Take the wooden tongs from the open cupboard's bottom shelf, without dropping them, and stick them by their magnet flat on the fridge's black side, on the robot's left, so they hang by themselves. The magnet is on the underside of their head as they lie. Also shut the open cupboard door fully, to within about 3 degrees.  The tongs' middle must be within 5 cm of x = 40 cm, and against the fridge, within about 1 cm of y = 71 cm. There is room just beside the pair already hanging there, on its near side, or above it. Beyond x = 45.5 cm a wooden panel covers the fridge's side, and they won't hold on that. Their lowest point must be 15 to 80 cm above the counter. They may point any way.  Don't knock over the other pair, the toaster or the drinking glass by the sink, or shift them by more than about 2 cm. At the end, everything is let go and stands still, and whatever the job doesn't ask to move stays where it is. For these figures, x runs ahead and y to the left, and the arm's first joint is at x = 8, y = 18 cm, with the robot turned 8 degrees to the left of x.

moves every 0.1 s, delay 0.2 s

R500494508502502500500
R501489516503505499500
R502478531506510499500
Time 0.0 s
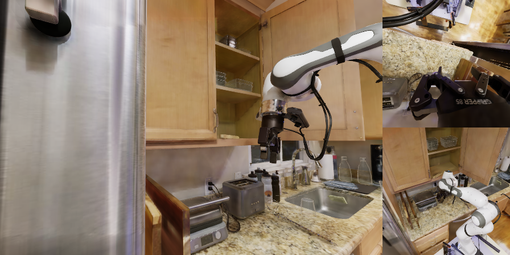C496 R567523391479596484431473432088e650459304

R503469545509514498500
R503461557511517497500
R502457563512519496500
R501455566512520496500
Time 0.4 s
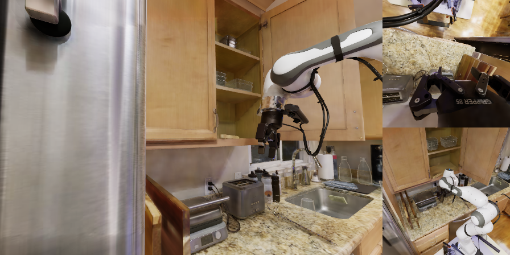C496 R568519396477597489428475435088e650459304

R500455568512521496500
R500455569512521496500
R500455569512521496500
R500454569512521496500
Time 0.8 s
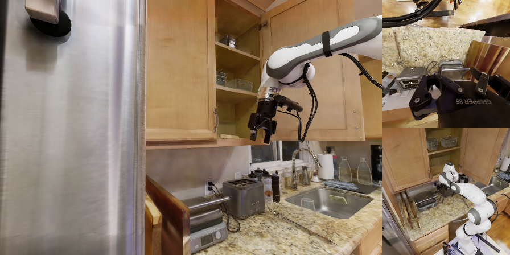C496 R569507413478597504417484447088e645457308

R500453570512522496500
R500453570513522496500
R499453571513521496500
R493459565511519497500
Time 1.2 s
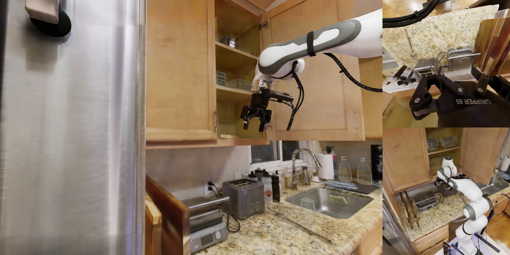C496 R570493433484596521406492466088e637456316

R489465560509516497500
R486472553508514498500
R489480540505510498500
R489483533504509498500
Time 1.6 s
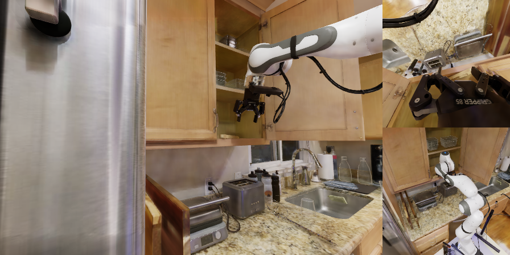C496 R568482449491594534402497481088e630456326

R491485528503507498500
R492485524503507498500
R493487520502506499500
R494489517501506499500
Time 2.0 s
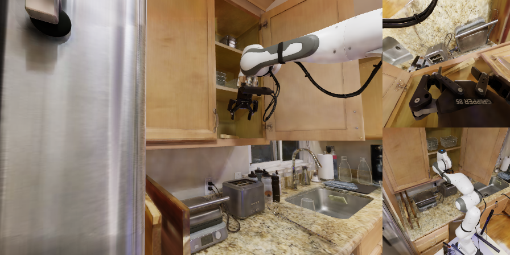C496 R565479458494592539401498488088e625458334

R496491514501505499500
R496491512501505498500
R497492511501504498500
R497492510501504498500
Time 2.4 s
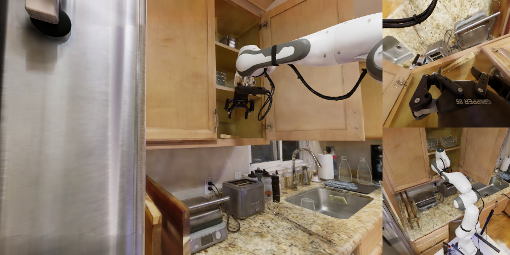C496 R562477463495591541400498491088e622459338

R497492509501504498500
R498494507500504499500
R499495504500503499500
R500496502
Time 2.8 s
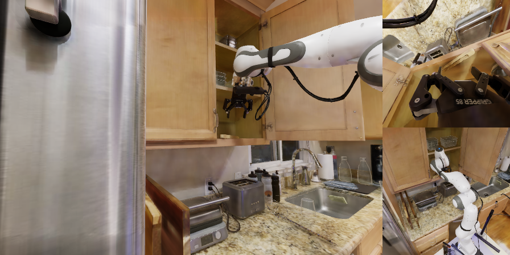C496 R561475466496591542400499493088e620460341

R501496501
R502496500
R502496500
R502496500
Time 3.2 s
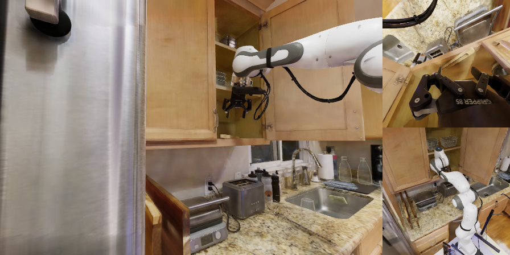C496 R561475466496590542400499493088e619460342

R502497500
R502497500
R502497500
R502497500
R502497500
R501497500
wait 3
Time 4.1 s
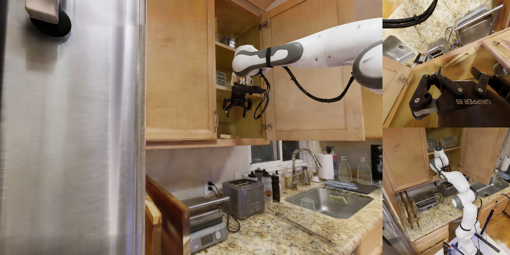C496 R561474466498591542400500495088e619460343

hold
hold
hold
hold
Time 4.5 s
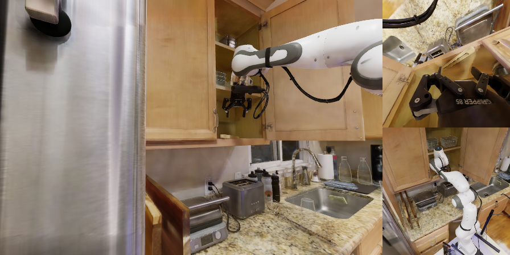C496 R561474467498591542400500495088e618461344

R498508505
R496515511
R493526520
R490534528
R490532529
R490534529
R490533528
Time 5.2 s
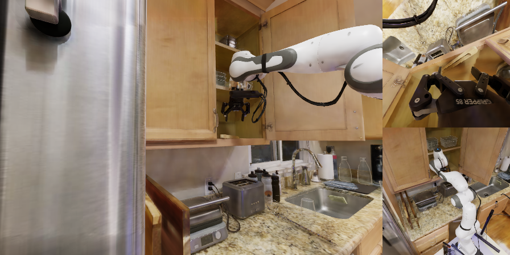C496 R560481471499591541400501496088e617462346

R492532523502499502495
R494531518502499502495
R497529513
R498527509
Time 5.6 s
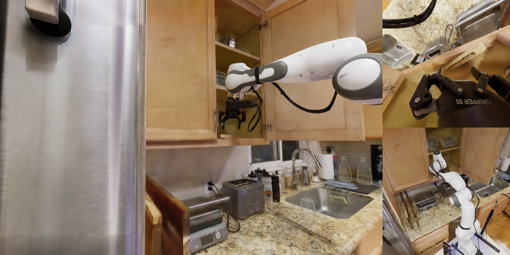C496 R557490478500591541400502496087e615464351

R499518505502499502460
R500510502502500502460
R500504501502500502460
R500501500502500502460
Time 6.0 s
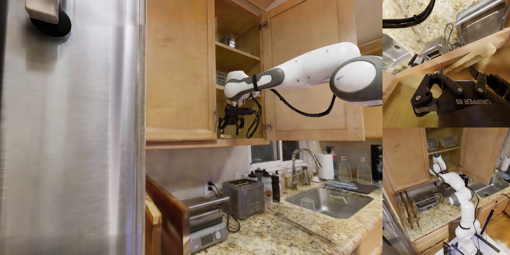C496 R556498481499591541400502495075e614465352

R500501500502499502460
R500501500502499502460
R501501500502499502460
R501501500502499502467
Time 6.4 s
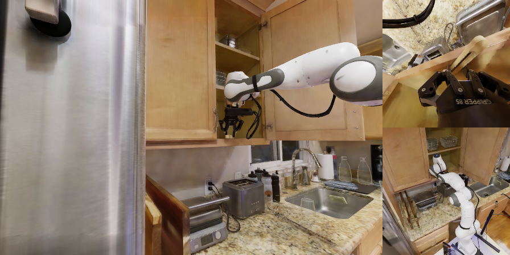C496 R556498481499591541400501495037e614465352

R501501499501500501475
R501501499501499501475
R501501499501499501475
hold
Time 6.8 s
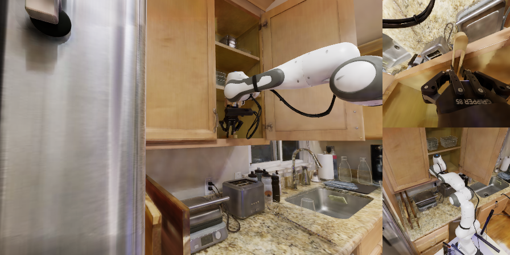C496 R556498482499591541400501495024e614465352

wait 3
R501495496
R501489493
R503478488
R506469483
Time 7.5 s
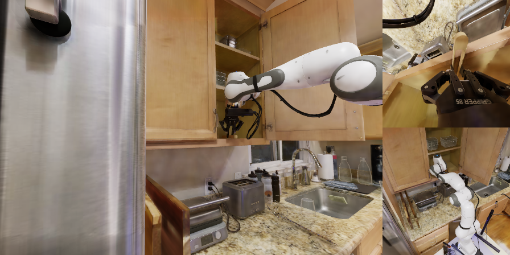C496 R557498482499591542400501496024e615465352

R505474484
R504482487
R501491492
R500498495
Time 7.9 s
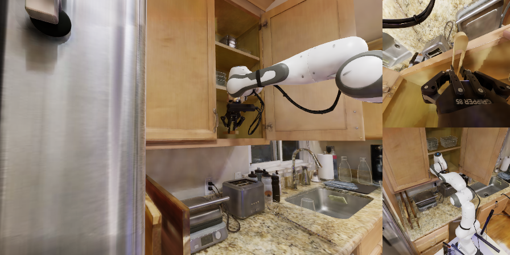C496 R558491480498590544400500496024e616463349

R498500497
R498499498
R498499498
R498499499
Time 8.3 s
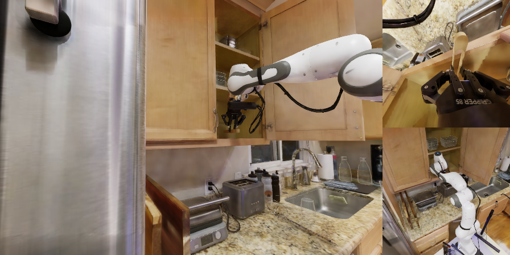C496 R559490478498590543400500496024e616463348

R498499499
R498499499
R498499499
R498499499
R498499499
R498499500
R498500502
R498500502
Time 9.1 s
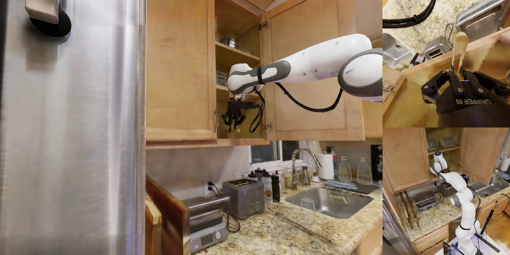C496 R559490478498591542400501495024e616463348

R498500502
R498500502
R498501503
R499501503
R499501503
R499501502
R499500502
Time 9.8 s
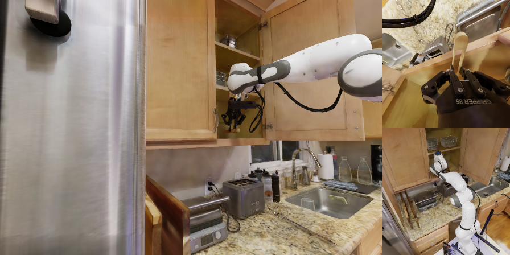C496 R559490477498591542400500494024e616463348

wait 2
R499501502
R499501502
R500499491499501501490
R501497481498502502490
R503495466497503502490
R506492454496504503490
R508493450496505503490
R509494445495505504490
R509496442495506504490
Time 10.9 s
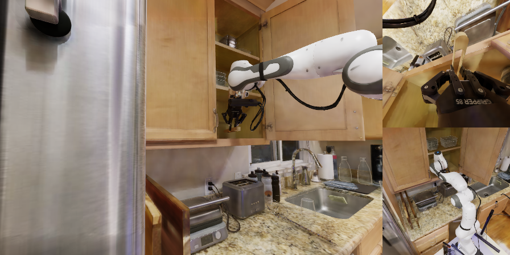C496 R558489473497592540400500494024e617462347

R508498440495506504490
R506501453496506503490
R503501453495507504490
R501502451494508505490
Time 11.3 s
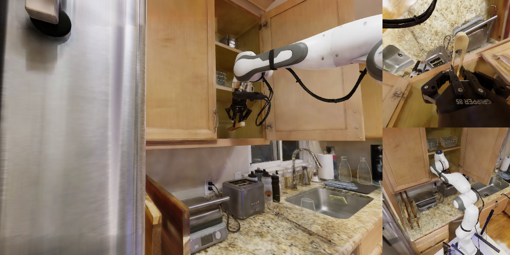C496 R560485460496594535400497497024e622459338

R499501447492508505490
R500502457495507504490
R496501456493508504490
R493502454492509505490
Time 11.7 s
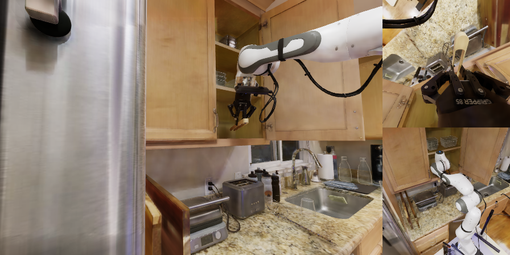C496 R560484446493596528400492501024e626457331

R489502449489510506490
R492502460492509505490
R489502460491510505490
R486503459490512506490
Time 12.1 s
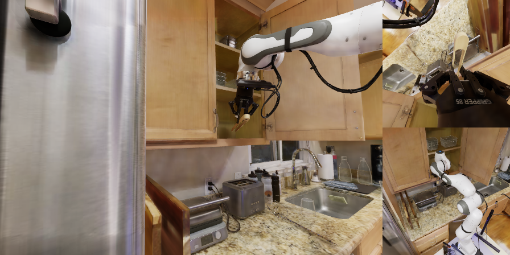C496 R558483434490598520401488506024e628456327

R483504457488512506490
R480503455487513507490
R478503454486513507490
R480502457487513507490
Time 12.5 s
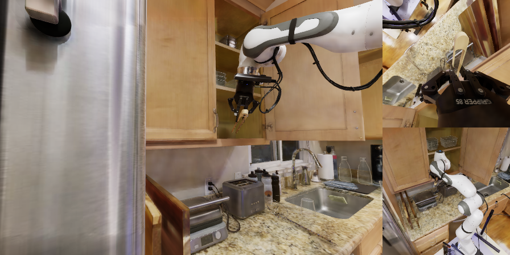C496 R553482423484598509402483514024e629456326

R480502457486513507490
R479502455486514507490
R481503458486513506490
R481504456486514506490
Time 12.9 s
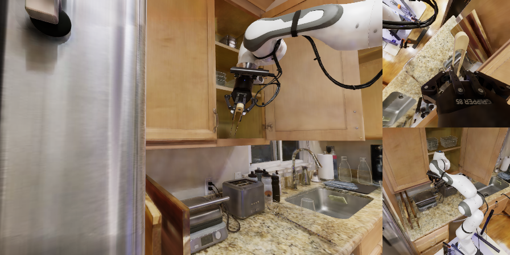C496 R547482413478597499405479523024e629456325

R480504454485514506490
R482505457486513505490
R482505455485514505490
R481505454485514505490
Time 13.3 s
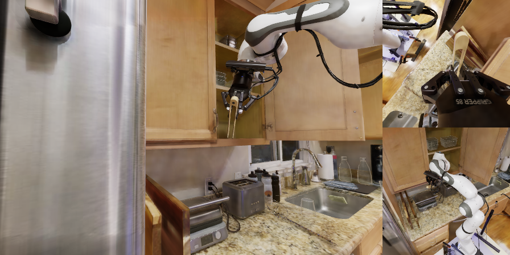C496 R539480400468594485410475536024e631456322

R482506457486514505490
R481506457485514505490
R479506457485515506490
R479507461486515506490
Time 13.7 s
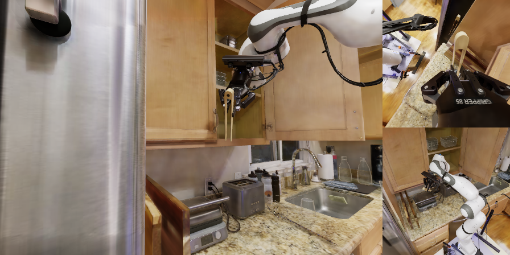C496 R533479387461588474414476546024e633456319

R478507460486516506490
R477508458486516506490
R479508461486515505490
R479508460486516505490
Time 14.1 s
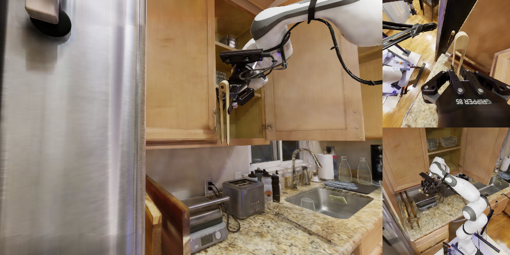C496 R526478375453581464420478556024e636456315

R478509459485516506490
R480509462486516505490
R480510461485516505490
R479510460484516505490
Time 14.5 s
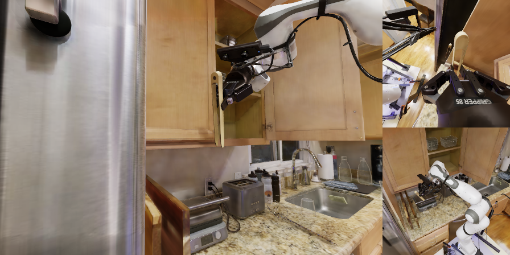C496 R519477363444571457426481565024e639457310

R480510463485516504490
R480512462485516504490
R480512462484516504490
R482512464485516504490
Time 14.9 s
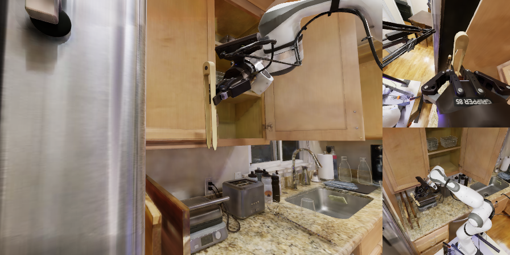C496 R512476353436561453432485572024e643458306

R480513466486515503490
R477513467487514502490
R474513467487514501490
R468514470490512500490
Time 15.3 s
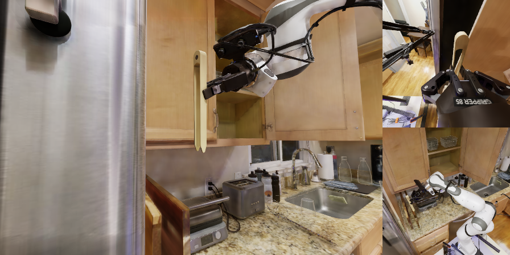C496 R504475340428548450440491579024e647459300

R465515473493511498490
R464515478495509497490
R462514482496508496490
R461513486496507496490
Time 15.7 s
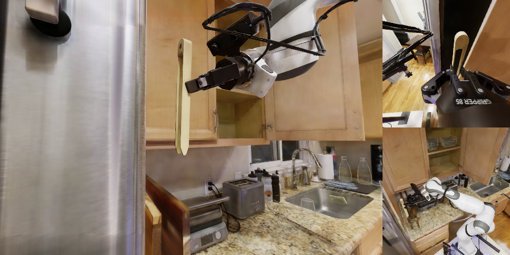C496 R495475328423541451445495583024e647460299

R463510490496506497490
R465509493497505497490
R469509495497505497490
R470508495497505496490
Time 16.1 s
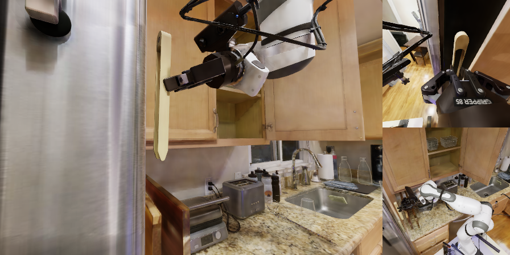C496 R487476322423541452446496584024e644459300

R478508498497506496490
R484508500497506497490
R491509504498506497490
R494509505498506497490
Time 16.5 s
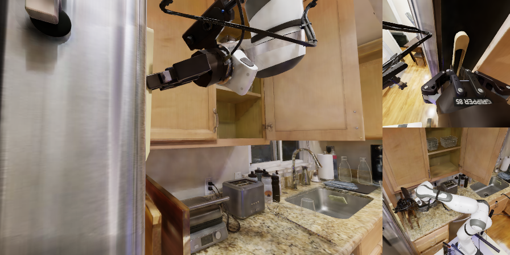C496 R480476319423541451446497584024e640458302

R496509506498506497525
R496509506498506497525
R496509506498506497525
R496509506498506496518
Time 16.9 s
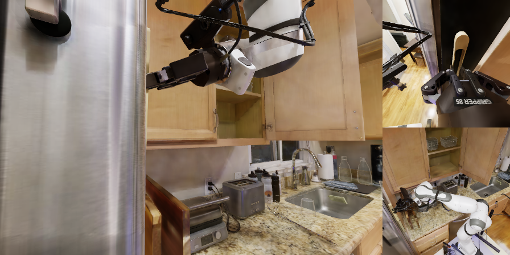C496 R479476318423541451446497584028e639458303

R496510505498505496509
R497510504498504497500
R497509504499504497500
R498509504499504497500
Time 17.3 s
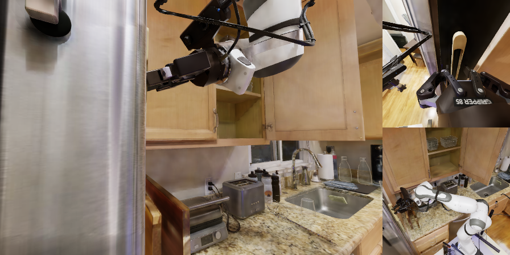C496 R479476319422541452447498585050e639458303

R498508504499504497500
R498508503499504497500
R498508503499504497500
R498508503500504497500
R504504506500503498500
R509499510500503498500
R521489516500503497500
R532482520500503497500
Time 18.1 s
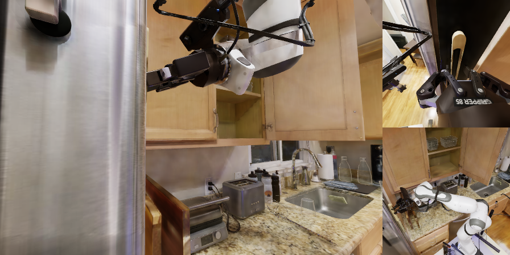C496 R479476319422541452447499585050e639458303

R542476523500502496500
R548474524500502496500
R538484517500502495500
R525496510500503495500
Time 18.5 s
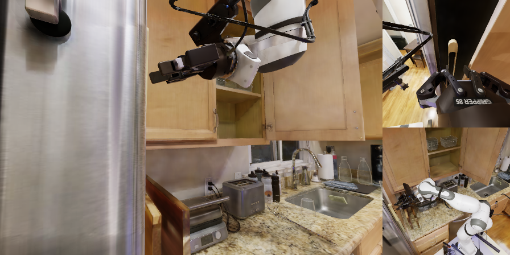C496 R485468325421539453448498585050e642458302

R514507504500503494500
R507514501500502494500
R506516502500502494500
R506516502500502494500
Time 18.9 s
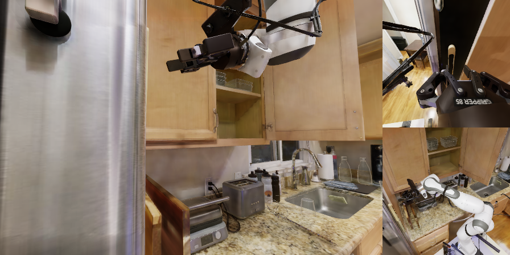C496 R491462328420538453448498586050e646459300

R506516503500502494500
R506515503500502494500
R506515503500502494500
R506515503500502494500
R506515503500502494500
R506515503500502494500
R505513503501502495500
R504509501501502497500
R503505500
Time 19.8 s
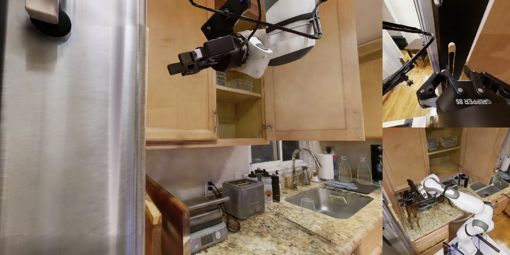C496 R492464328421541453449500586050e646459300

R503502499
R502501499
R502501499
R502501499
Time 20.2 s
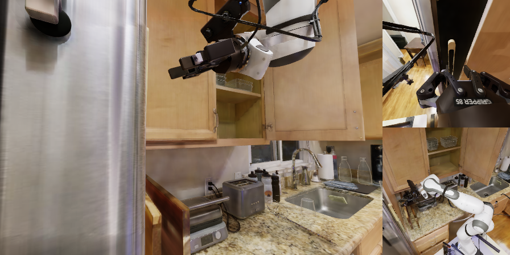C496 R492465328422542454449500586050e646459299

R502501500
R502501500
R502501500
hold
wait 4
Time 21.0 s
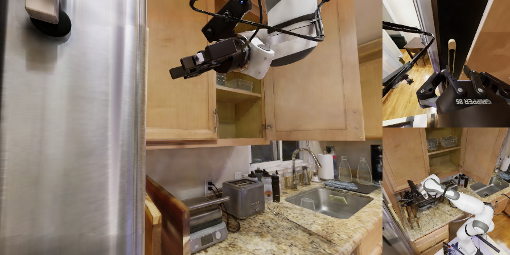C496 R493466328422542455450500587050e646460298

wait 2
R501497505501500501500e500500502
R507487517504501504500e503500502
R519472537509501508500e507501502
R535454559516502513500e513502502
R554438580523503517500e518503502
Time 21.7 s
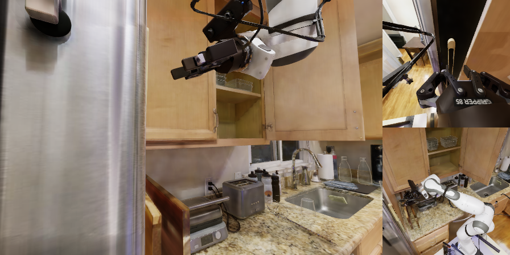C496 R493466329421543455450500587050e646460298

R575427594528504519500e523505502
R560446568522502514500e517504502
R575444572525503514500e520505501
R595443580531505514500e523507501
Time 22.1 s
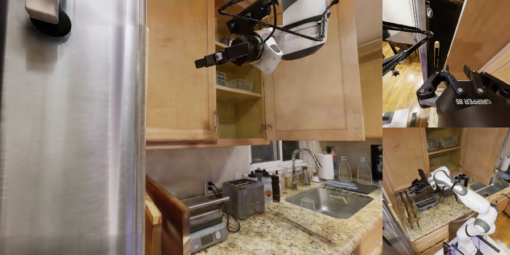C496 R506451351413538468458478588050e651461298

R576457563526503511500e517505502
R604453573529505511500e522507501
R630456578534508511500e527510500
R603468561528506508500e520508501
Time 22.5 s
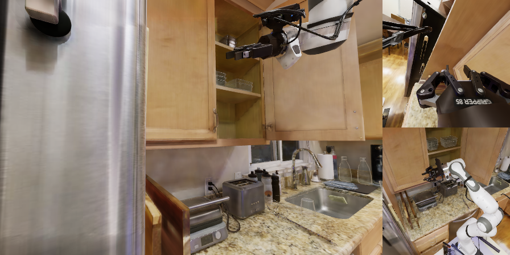C496 R532434375406531484470451582050e658463297

R631471562530509507500e526512499
R652480560533512505500e529515497
R618488546526509502500e521511500
R641497543527511502500e525515498
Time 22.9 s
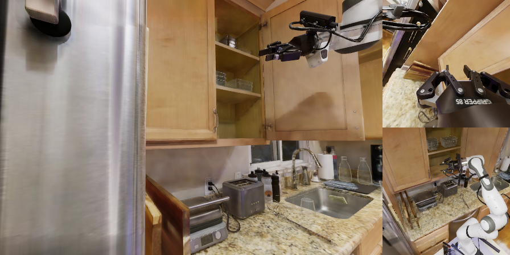C496 R573422398403523505486426566050e667467295

R656510538529513499500e528518496
R619512530523510498500e520513499
R635523523523512497500e523517497
R641535515522513495500e524520496
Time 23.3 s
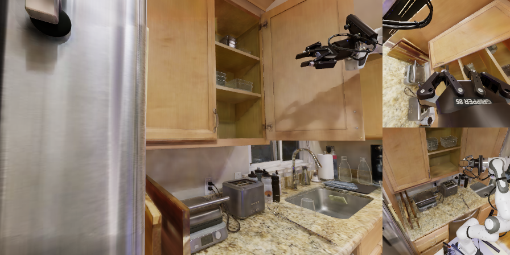C496 R618421412405515526498411546050e675473292

R606530513517510495500e517513499
R613539505517510495500e519516498
R611547500516510494500e519517498
R614557498515511492500e518518498
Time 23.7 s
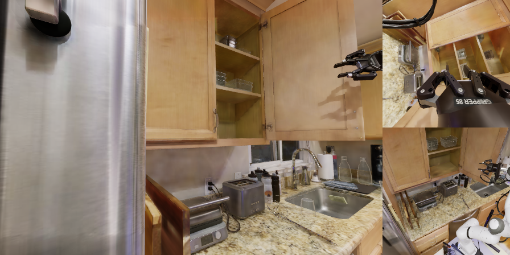C496 R659430416410510542503405530050e681479289

R605558493513509492500e517518498
R581548492511507493500e515515499
R550532496508503494500e510509503
R523516502506501495500e505502506
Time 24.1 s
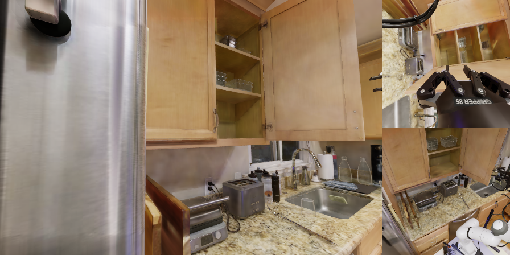C496 R693447414417508555503402518050e686485286

R505506506504499495500
R498502509503499495500
R497501509502498495500
R497501509502499495500
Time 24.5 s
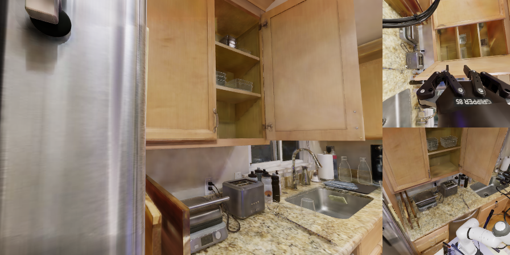C496 R703452412419506558503401514050e688489284

R497501510502499495500
R497501510502499495500
R497501510502499495500
R497501510502499495500
R498502510502499495500
R498501509501499496500
R499501507501499497500
R501501505
